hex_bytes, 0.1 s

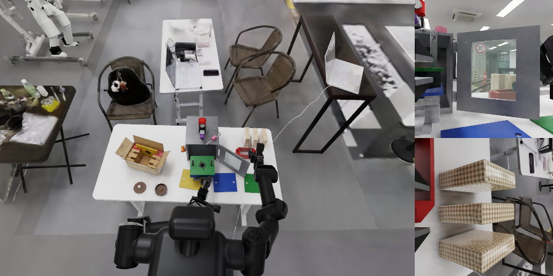R 353 1330 781, 5 55 83, 100 0 -7, 44. L 42 1257 540, 39 0 92, 0 100 0, 20. Camera 1380, 2 83 56, 100 -2 0

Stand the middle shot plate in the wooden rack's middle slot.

83880F76C8008008009337F67FC8548027AB7FFD03
